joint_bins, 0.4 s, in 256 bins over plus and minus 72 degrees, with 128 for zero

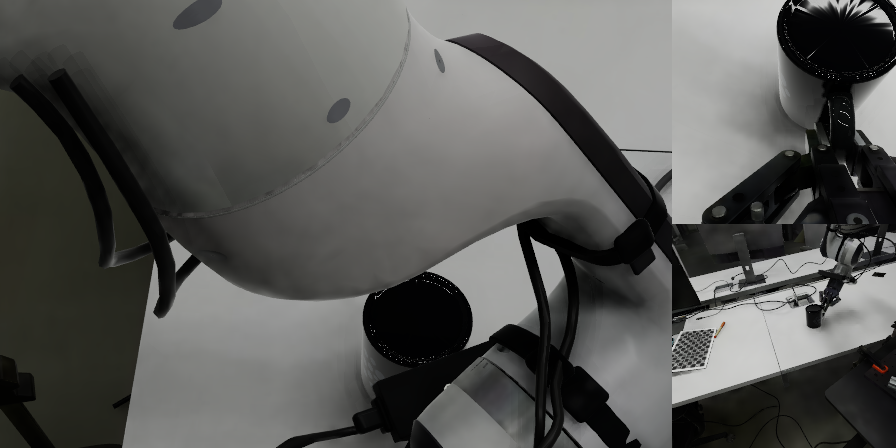R joints -8 48 -13 -105 56 116 25, 534 -58 56, -6 67 -74, 100 9 1, 15. Camera 368 -336 806, 15 52 -84, 96 -27 0

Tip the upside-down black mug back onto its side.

141 115 124 113 125 146 135 0
